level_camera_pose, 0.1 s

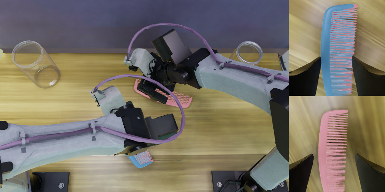R 46 681 291, -49 85 18, 32 -1 95, 73. L -51 659 141, -25 86 45, 86 -2 51, 54. Camera 717, 1 93 36, 100 -1 0
R511670323451585518532499595073 L487665285475586545586498551054

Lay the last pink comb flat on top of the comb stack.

R513675321453587516533501594073 L490667287475585546586499550043
